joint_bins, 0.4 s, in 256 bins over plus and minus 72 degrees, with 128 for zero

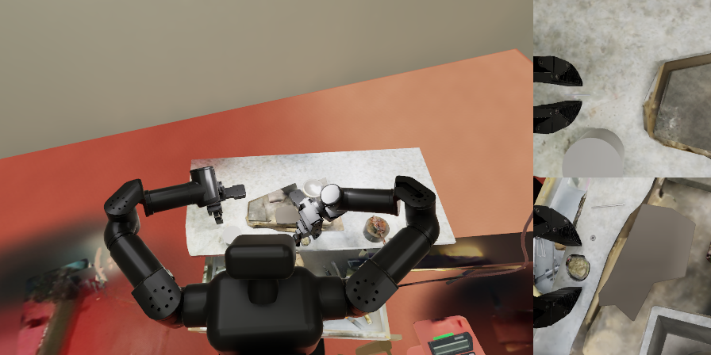R joints -98 -53 117 -121 -151 37 -62, 302 -163 23, -1 0 -100, 35 -94 0, 63. L joints -93 42 -103 -112 50 75 -33, 417 187 22, 0 0 -100, -98 -19 0, 22. Camera -156 -21 1214, 54 0 -84, -4 -100 -3

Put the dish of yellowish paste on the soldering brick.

129 129 128 128 129 127 128 62 124 127 122 130 134 124 132 50
